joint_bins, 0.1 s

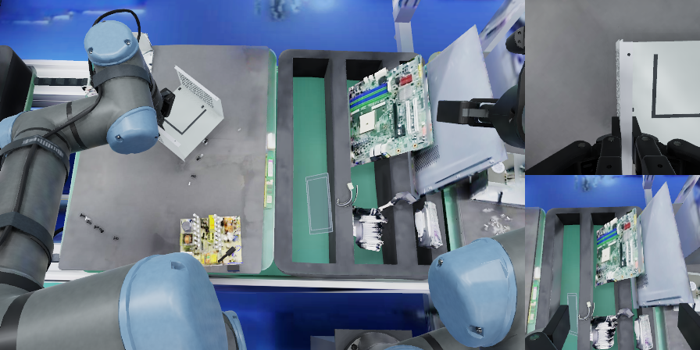R joints -73 -54 -111 -77 81 16, 374 -295 444, 48 -1 -87, -3 -100 0, 88. L joints -73 -95 -118 -57 90 -35, 487 237 128, 0 0 -100, 77 -64 0, 9. Camera 90 2 992, 32 1 -95, 1 -100 0

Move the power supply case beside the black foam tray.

128 128 128 128 128 128 255 112 116 140 128 128 118 0
